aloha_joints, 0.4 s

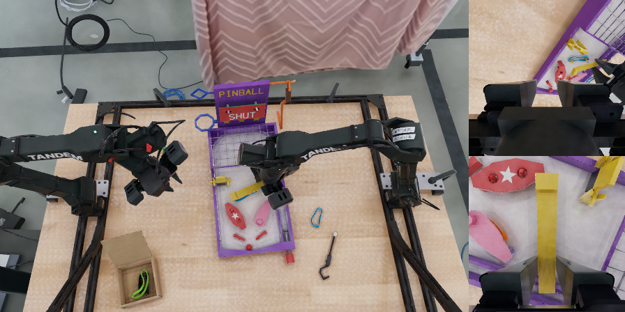R joints -5 112 82 -48 -2 149, 38 -47 63, -1 21 -98, 91 42 8, 22. L joints 10 62 52 -49 13 65, 7 187 169, -14 -52 -84, 55 -75 37, 28. Camera -312 22 997, 43 1 -90, -2 -100 -2
[0.171, 1.086, 0.910, -0.861, 0.228, 1.127, 0.35, -0.094, 1.954, 1.434, -0.837, -0.029, 2.599, 0.28]

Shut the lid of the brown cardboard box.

[0.181, 0.602, 0.799, -1.030, 0.194, 0.367, 0.34, -0.046, 2.126, 1.681, -1.093, 0.088, 2.656, 0.23]
